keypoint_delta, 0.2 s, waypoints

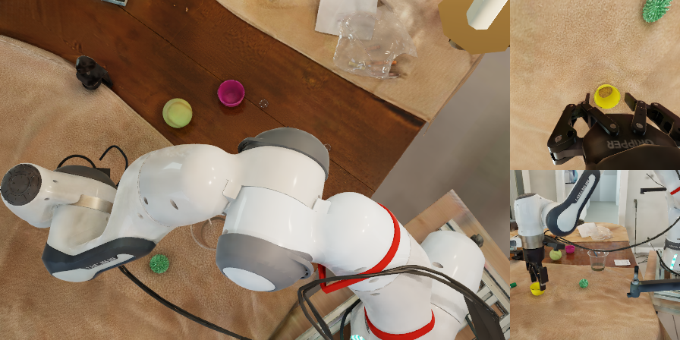R -366 1356 270, 1 100 0, 5 0 -100, 81. Camera 1393, 0 96 28, 100 0 0

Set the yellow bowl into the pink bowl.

R498502500501500460497501541
